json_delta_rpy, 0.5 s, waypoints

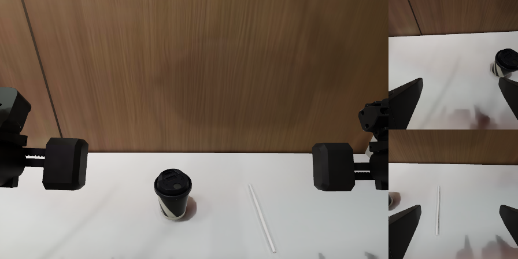R 354 -239 276, 79 1 -62, 2 -100 0, 86. L 348 240 281, 77 -3 -64, -4 -100 0, 86. Camera 35 30 541, 84 -5 -53, -3 -100 4

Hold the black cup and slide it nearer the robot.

{"right": {"position": {"x": 41.4, "y": 146.1, "z": -125.9}, "rotation": {"roll": 2.5, "pitch": -14.5, "yaw": 17.2}}, "left": {"position": {"x": 0.0, "y": 0.2, "z": 0.0}}}
